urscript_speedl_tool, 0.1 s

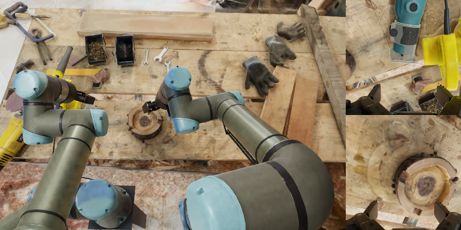R -58 882 478, -25 95 17, -92 -18 -35, 88. L -351 794 493, 5 89 45, -94 -12 33, 88. Camera 991, 0 89 46, 100 0 0

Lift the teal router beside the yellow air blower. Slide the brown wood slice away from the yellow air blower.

speedl(in_tool([0.000, 0.000, 0.000, 0.00, 0.00, 0.00]), a=5) # right
rq_move(0) # right
speedl(in_tool([0.214, -0.029, 0.108, 0.02, -0.01, 0.36]), a=5) # left
rq_move(0) # left
